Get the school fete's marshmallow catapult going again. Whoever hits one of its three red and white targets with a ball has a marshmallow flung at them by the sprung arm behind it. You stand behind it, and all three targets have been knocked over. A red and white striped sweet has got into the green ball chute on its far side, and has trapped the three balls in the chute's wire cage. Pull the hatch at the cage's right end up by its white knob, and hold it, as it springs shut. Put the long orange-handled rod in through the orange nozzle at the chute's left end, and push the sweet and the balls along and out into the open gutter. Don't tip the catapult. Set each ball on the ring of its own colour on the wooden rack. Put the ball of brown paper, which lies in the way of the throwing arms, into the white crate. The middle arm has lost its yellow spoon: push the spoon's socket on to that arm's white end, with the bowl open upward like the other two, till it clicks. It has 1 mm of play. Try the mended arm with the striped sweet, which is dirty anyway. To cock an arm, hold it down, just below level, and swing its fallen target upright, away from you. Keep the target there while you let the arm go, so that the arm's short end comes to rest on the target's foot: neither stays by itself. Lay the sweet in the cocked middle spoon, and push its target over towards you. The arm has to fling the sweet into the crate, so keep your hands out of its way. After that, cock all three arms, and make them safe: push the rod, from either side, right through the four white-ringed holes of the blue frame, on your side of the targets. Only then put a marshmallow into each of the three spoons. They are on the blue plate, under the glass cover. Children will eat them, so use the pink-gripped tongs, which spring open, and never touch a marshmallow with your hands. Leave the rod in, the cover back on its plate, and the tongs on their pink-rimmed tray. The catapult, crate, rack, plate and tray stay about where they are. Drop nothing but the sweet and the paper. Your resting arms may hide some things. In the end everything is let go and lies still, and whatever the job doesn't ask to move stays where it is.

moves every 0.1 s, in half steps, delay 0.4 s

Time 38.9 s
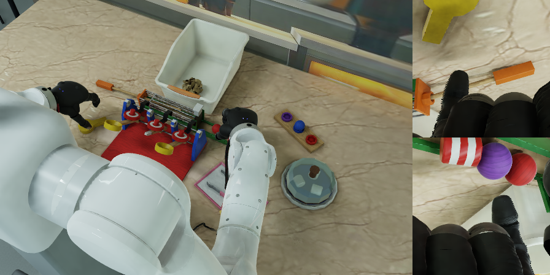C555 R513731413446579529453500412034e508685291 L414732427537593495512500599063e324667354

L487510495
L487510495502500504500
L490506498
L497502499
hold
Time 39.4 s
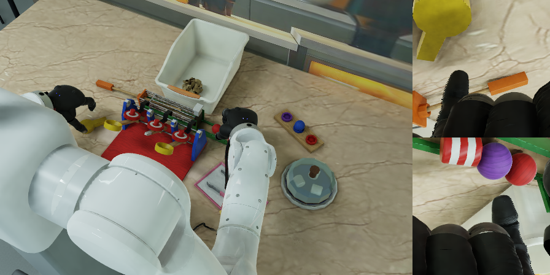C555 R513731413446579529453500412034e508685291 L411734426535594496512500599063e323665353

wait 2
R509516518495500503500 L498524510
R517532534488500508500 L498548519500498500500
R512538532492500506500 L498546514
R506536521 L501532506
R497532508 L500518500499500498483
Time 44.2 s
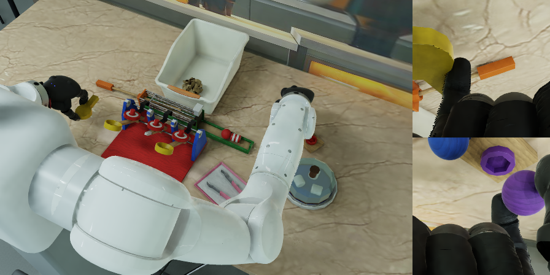C555 R558732429472593525432500426027e519677317 L409727428533594497511499599040e321662355

R502520504
R501508502500500500515 L517488498489496487490
R500504500500500500515 L532478497478494478490
R501498502500500500506 L539470503477492476490
L540470505477492476490
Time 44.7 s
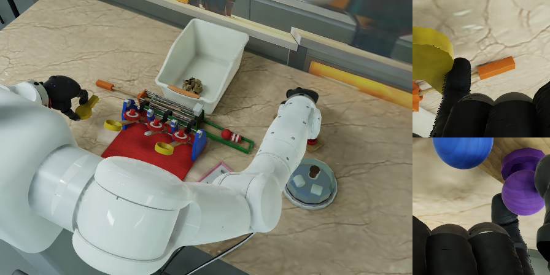C555 R563739434472593525432500426027e519672328 L409727428533594497511499599040e321662355

L541470502476492474490
L538470504476492474490
R490472498503498501500 L535476503480492477490
R480444496506496504500 L530478503481492480490
R485436496509496505500 L525484501483494484490
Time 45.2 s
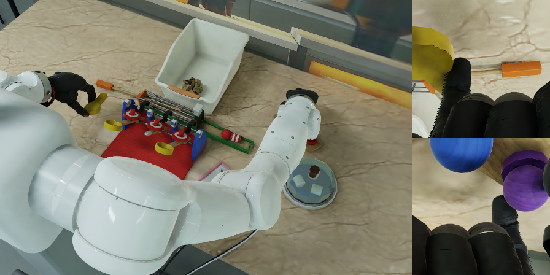C555 R563740435472593526432500426034e519672329 L418721427551584481507518598040e324666355

R471454490512494510500 L526482503485494483490
R449464487519490515500 L530480501482494482490
R453478486515492513500 L525482501486496485490
R452478484515492513506 L523482502485496483490
R444470485520490517506 L528482497479494481490
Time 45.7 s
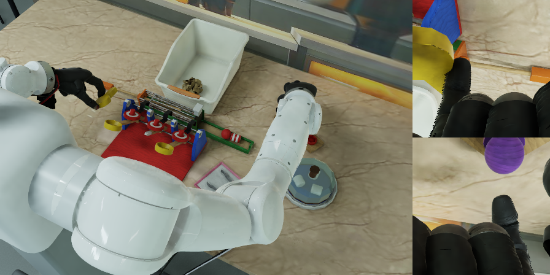C555 R558730434468590529435501424034e519674323 L426716427568568471506534594040e329672355

R454476487516492514500 L525484501484494486490
R453478486515492513500 L525484501485494483490
R445468487519490515500 L529482499481494480490
R452476488516492514500 L524486499484496486490
R454476487516492514506 L525484501484496486490
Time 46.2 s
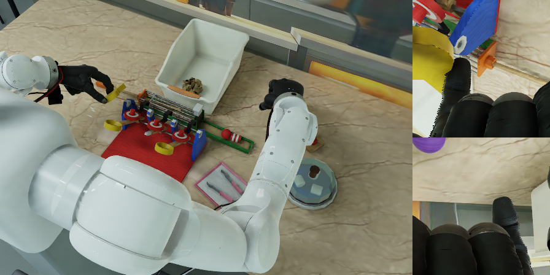C555 R545723432453580538441504419038e517679312 L433711427578551465508548588040e335677355

R443470488519490515506 L530480498481494480490
R450474489516490514500 L527484500483494484490
R449474487516490514500 L526486498483494484490
R445470487519490515500 L529482499481494480490
R448476490516492514500 L526484498483496484490
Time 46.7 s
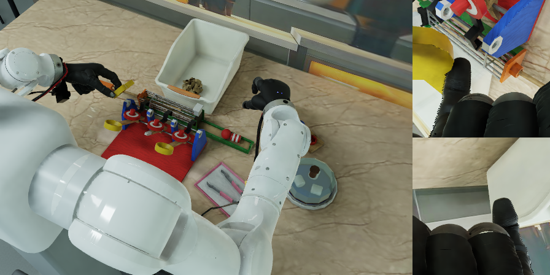C555 R531716429440566545447509416042e513683305 L440707426586533462513559580040e341681354

R448476490516492514505 L524484499483496484490
R443468488520490517505 L530480498481494480490
R451474491516492514500 L526486498483494484490
R451476491514492515500 L526484498483496484490
R441468489518490518500 L529482499481496480490
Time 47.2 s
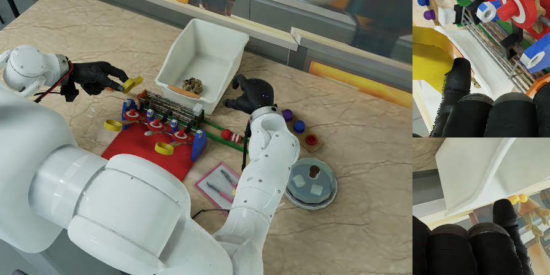C555 R518710427428551547454515413044e509685301 L447702426592513463519568571040e348685353

R446474491516490514500 L526484498483496484490
R445476489516490514505 L525484497483494484490
R441470489520490517505 L530480497481494480490
R446476491516492514500 L526484498483496484490
R446474491514490515500 L527484500483496484490
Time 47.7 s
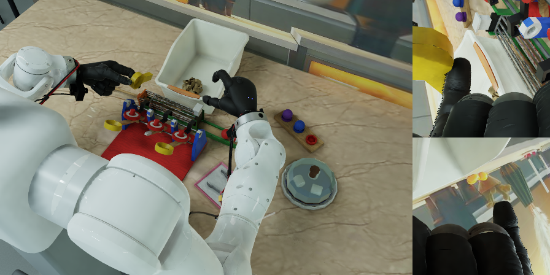C555 R504702424418533547459523412047e504687298 L453698426594492466528575560040e356688351

R445470489517490516500 L527482500483494484490
R449474492516492514500 L526486498484494486490
R469488495509496509500e502500499 L515492499491498491490
R476492496505496506505e511498499 L513494498492498493490
R478490495505494506505 L513492498491498491490
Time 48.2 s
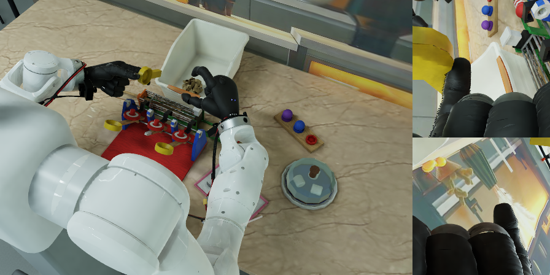C555 R490695421411515543463531412051e500689297 L460693426593473473537578550040e364691349

R478486495508494507500 L513492498491498491490
R481490498507496505500 L511494499495498494490
R484492499504498504500 L509494500496498496490
R486492498504498504500e513496498 L508494498496498496490
R487492497504498504500e517494498 L508496498496498496490
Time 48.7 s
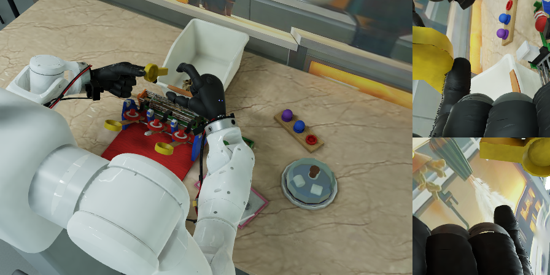C555 R482691420408504539465535413055e498689298 L464691425590463479543579544040e369692347

R487496497504498503500 L508496498496500496490
R490494498504498503500 L506498499494500496490
R493496499 L504498498
hold
Re513496500
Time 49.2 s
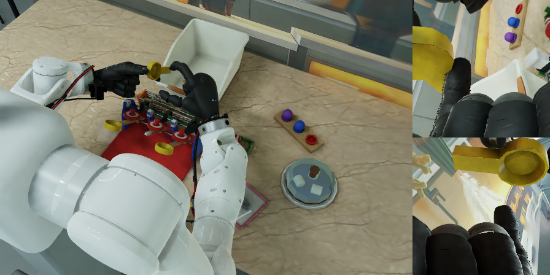C555 R478689419407499537465538414055e499689298 L466690425589459482545579542040e372692346

Re513496500
hold
hold
hold
R494498519501502502500
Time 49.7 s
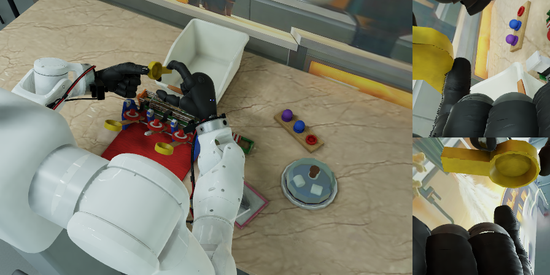C555 R477688419407497536466539414055e499689299 L467690425589457483546579540040e373692345

R487496533
R482494536
R489494523501500502500
R487498515
R484502512e511496513
R481502512e512494512
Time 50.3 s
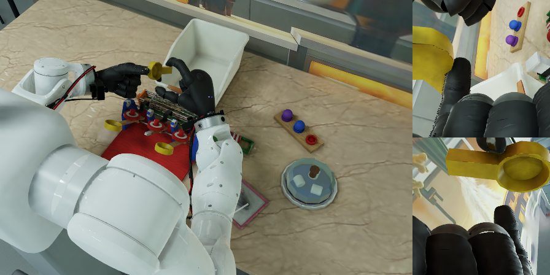C555 R476689423407497537465538415055e499689301 L467690425589457483546579540040e373692345

R485504510
R488504508
R488502508
R486502507
R489502505
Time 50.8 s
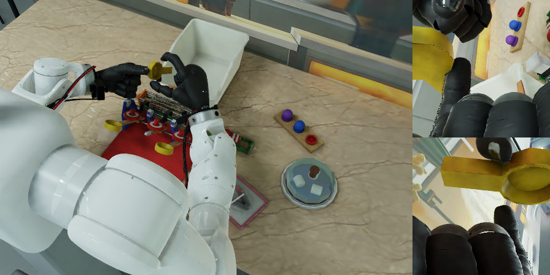C555 R472689427407496537464538415055e499689305 L467690425589457483546579540040e373692345

R495500503501500502471e511496504
R498500501503500501471e513496503
R498502501501500497489
R500502500499500498489
R500502500499500498489
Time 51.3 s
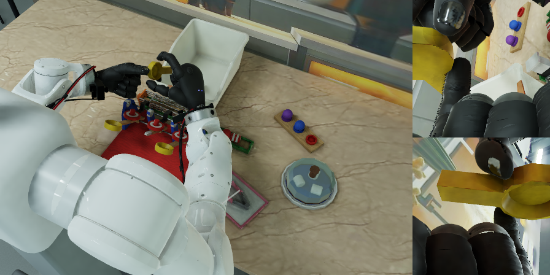C555 R470689428407496537464538415049e498689307 L467690425589457483546579540040e373692345

hold
hold
hold
hold
L502498499499500498514
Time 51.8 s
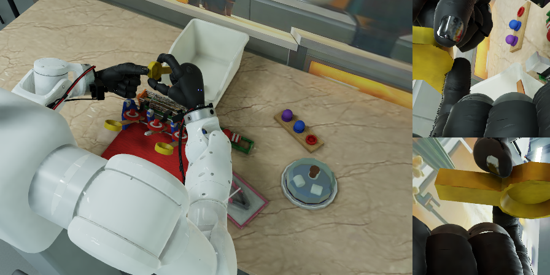C555 R470689429407496537464539415043e499689307 L467690425589457483546579540040e373692345

L500498500499500498513
hold
hold
hold
hold
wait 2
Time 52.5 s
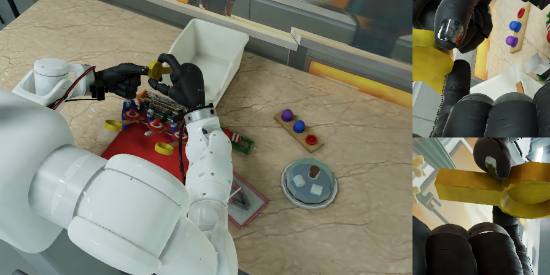C555 R470689429407496537464539415043e500689307 L467690425588457483547579539046e373692345

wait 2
L474512511
L449524519503500501500
L452526519
R497508486492490493490 L466522503512504507500
R489516470486478485490 L471518495526512507500
R489512459486474480490 L473518491531514509500
R489506459485474478490e562474485 L479516488532514511500
R489504459487474478490e564470489 L484512486534514510500
R489506456486472476490 L485514483534514510500
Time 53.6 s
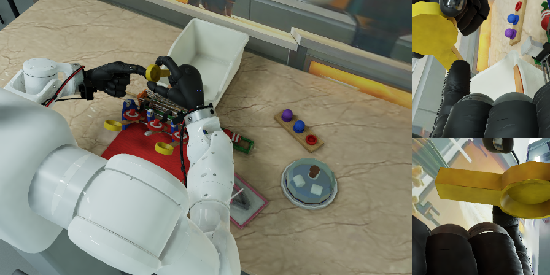C555 R468691427405501532471536411043e502688306 L458692427588458477548575545046e367691347

R489506456485472478490 L485514483531516509500
R490504458485474478490 L483512484531516509500
R489504461487474478490 L484512486532514511500
R489504461487474478490 L484512486532514511500
R489504461485474478490 L485512483534514510505
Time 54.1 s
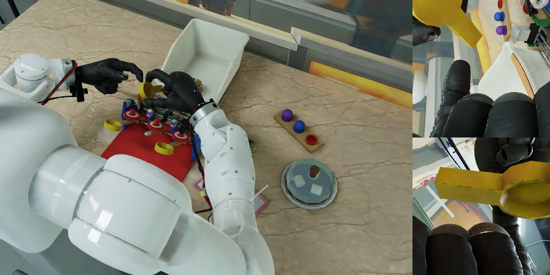C555 R465695415403521506499525403043e515682303 L453693425586475455550561561046e359689351

R490506462485474478490 L483512484533514508505
R489508465487474478490 L484510486531514509500
R488510468487474478490 L484510486532514511500
R487514469485474478490 L486510485534514510500
R488516470485474478490 L484510486533514508500
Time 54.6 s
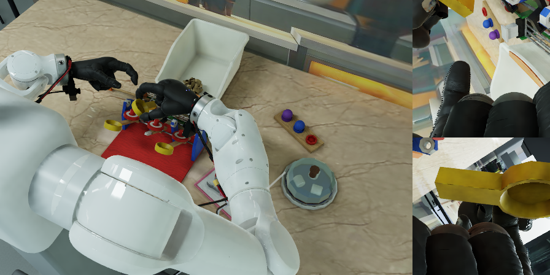C555 R462698404410539479526507404043e524675305 L449694421580497440555544571049e353687354

R485520474485474478490 L484510486531514509500
R484524477485474478490 L484510486531514509500
R483526479486476480490 L484508486531514509500
R486524485487478482490 L486508489529512508500
R488518490489484487490 L489506492521508505500
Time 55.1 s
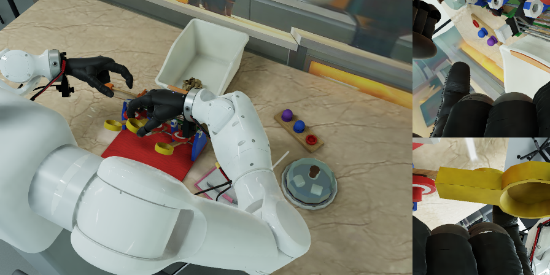C555 R459704395427550453547485413043e528670312 L445695418571523433562525574050e348685355

R493506499496494496490 L487508491523508506500
R496498502 L483510488530512507500
R499498503 L483508488530512507500
R499498503 L487506491526510507500
R496496502 L489506492521508505500
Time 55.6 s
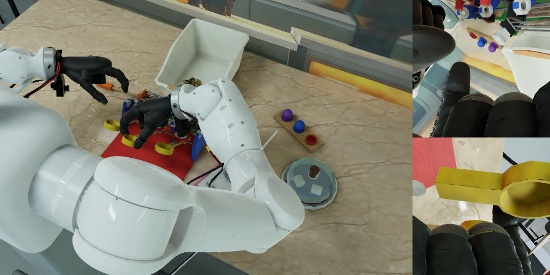C555 R456710389446553435558468425043e527669321 L442696415562544434570509571050e344683356

R496496502 L489506492521508505500
R498496501 L487506491523508506500
L488504493521508505500
L493504495511504504500e485490501
L497504499e487490504
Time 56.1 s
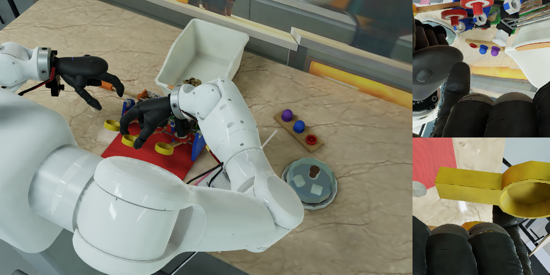C555 R456710390446553435558467425043e527669321 L439697412553562442576496564050e341681355

L497508499
L499506498
L499506498
L497506499
L498504501
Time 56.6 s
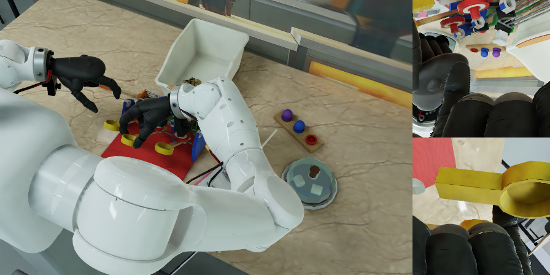C555 R456710390446553435558468425043e527668321 L437697411549569447579490560050e338679354

hold
hold
hold
hold
R501502506504500498490
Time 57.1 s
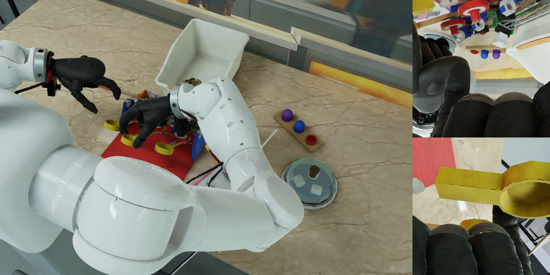C555 R456710390445553435558468425043e527668321 L437698411548570447579491560050e338679354

R503502510
R504504512
R506508513
R504508509
R504510509
R505510511
R504508509
R504508507
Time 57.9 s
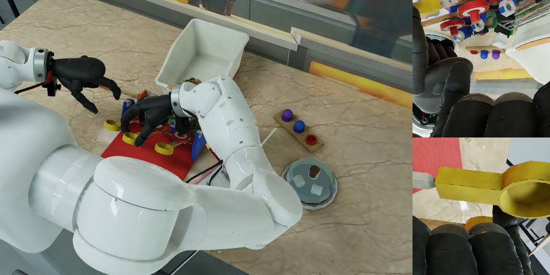C555 R457711392446554436558469425043e526668322 L437698411548570447579491560050e338679354

R504512509
R504510509
R504510509
R504510509
R504508509
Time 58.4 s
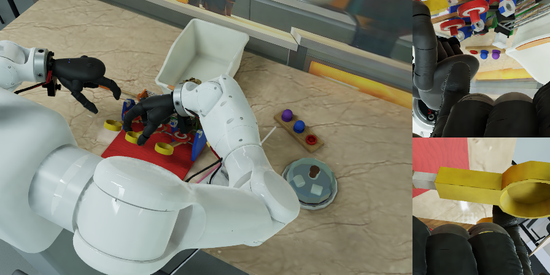C555 R458712394446554436558469425043e525669324 L437698411548570447579491560050e338679354

R504510509
R504510509
R504510507
R502506504
R500500500
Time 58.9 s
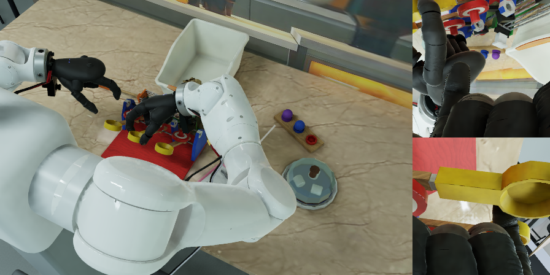C555 R459714396446554436558469425043e524669326 L437698411548570447579491560050e338679354

hold
hold
hold
hold
R499500498
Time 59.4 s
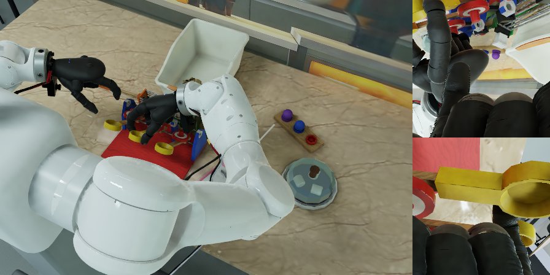C555 R459715396446554436558469425043e523669327 L437698411548570447579491560050e338679354

R498498496
hold
hold
hold
hold
R499500498501498502519
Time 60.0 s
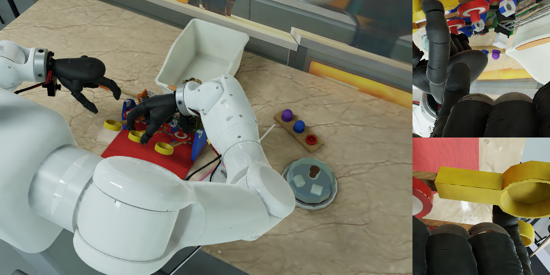C555 R459715396446554436558468425043e524669326 L437698411548570447579491560050e338679354

R500500500501498502519
R501500502500500500510
hold
hold
hold
hold
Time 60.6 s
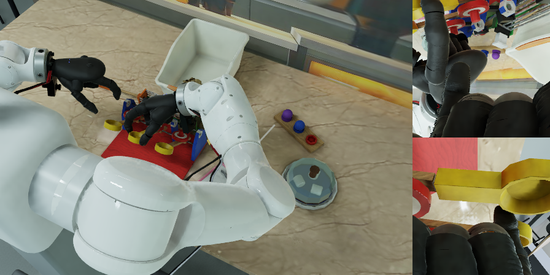C555 R459715396446554436558469425054e524669326 L437698411548570447579491560050e338679354

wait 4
R510480515505500497500
R520458532509498496500
R524462531521496488490
R522482518531494482490
R519492506534492483489 Le488490508
R520496504532494484493 Le487488509
R517496503531494482490 L499504498
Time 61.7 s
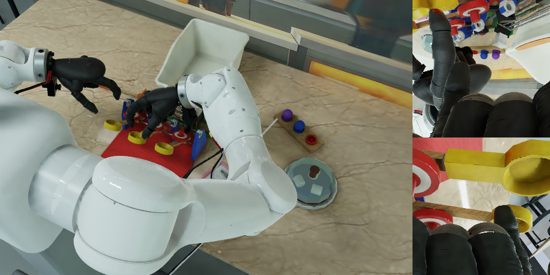C555 R462711400449559438558471424054e525667327 L437698411548570447579491560050e338679354

R517498503531492482492
R515498504532492484490 L515512481506490499500
R517502503530494485493e519494471 L530524465514478502500
R516502501530494483490e521490470 L538524450515474499500
R520504499530492480493 L540524449514476497500
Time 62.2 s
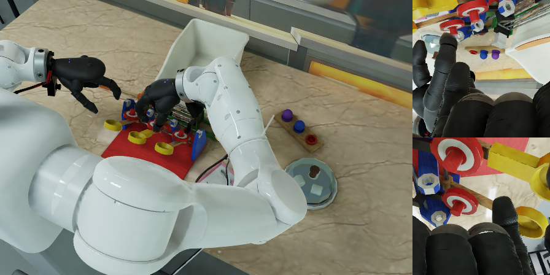C555 R467709403465583457559484421034e528666323 L437698411548570447579491560050e337678353

R507502496518494491500 L525512465507488496500e505496446
R504502496514496493493 L523510466505490497500e501490457
R510502502519496488493e518482482 L522516473512484501500
R509502500518496491500e522478482 L527514464508486498500
R510504497510498493500 L517506476504494498500
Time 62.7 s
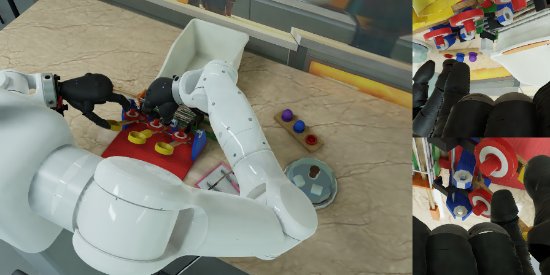C555 R472710405482596480562496422017e531666316 L444704404555576466567484572050e342681335

R505502497509498496492 L513504482504494498500
R502500499511496495492 L513506487508492498500
R503502496509498496500e513484494 L514506479505494497500
R501502497507498496500e515482495 L512506483504494500500
R505502497506498495500 L511504486504494500500
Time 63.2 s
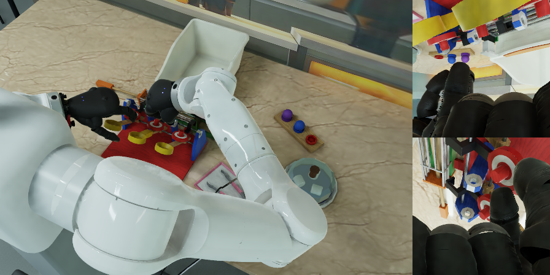C555 R475710406490599494564502423004e534663312 L448708399557579478559479578050e344679325

R504500500507498496500 L513502487504496498500
R504502498507498496500 L512504488504496498500
R501504497 L508504489
R497502495 L505502493
R498502496
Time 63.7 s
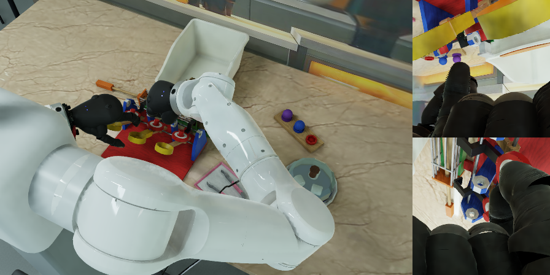C555 R476710406494600502566505425000e536661311 L451710396558580486554475580050e346678320

R498502496
R498502496
hold
hold
hold
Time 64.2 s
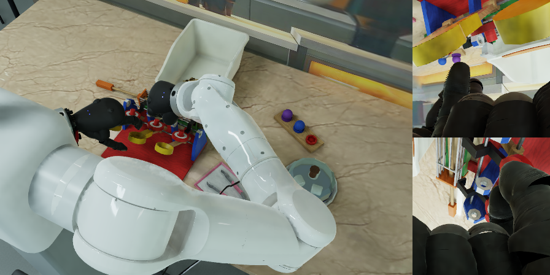C555 R476710406496600504566506425000e536661310 L452711394558580487553474581050e346677319

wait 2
R492500497490502507514 L478488518492508502500
R484500495478506513509 L458476537485516501500
R492500502482504509505 L461476544494510501500
R493496504483504511508 L461478544493510504500
R490496498476506514508 L456474542483518502500
R495496503484504508500e504486522 L462480545493512504500
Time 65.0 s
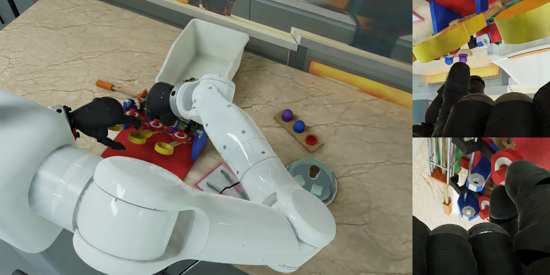C555 R474711405492600498565504424004e536661311 L450709395558579480557479579050e345678321

R492496502484504508509e505484524 L460482546493510504500
R489498496475506512509 L456476542483518502500
R496500500484506508505 L461482544493512504500
R492500502482506509510 L484494526
R485498496472506516509
